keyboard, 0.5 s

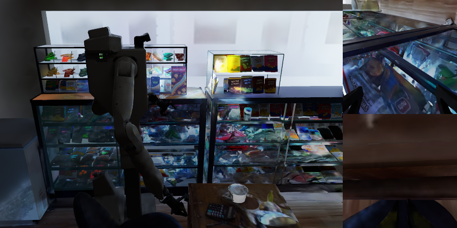R 85 1107 1257, 69 72 -4, -6 0 -100, 10. L 0 740 2075, 75 66 11, -65 75 -8, 89. Camera 640, 0 34 94, 100 0 0

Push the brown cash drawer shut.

R> a28 r21 w6 z24 L> x1
